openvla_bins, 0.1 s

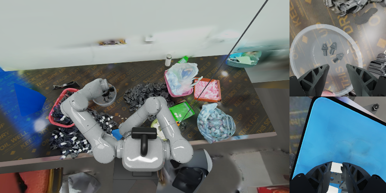R -136 344 1328, -2 45 89, -83 50 -27, 22. L -328 -8 1359, -7 27 96, 30 92 -24, 33. Camera 1358, 2 -46 -89

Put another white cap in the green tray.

129 124 123 128 128 128 0 128 128 128 128 128 128 108
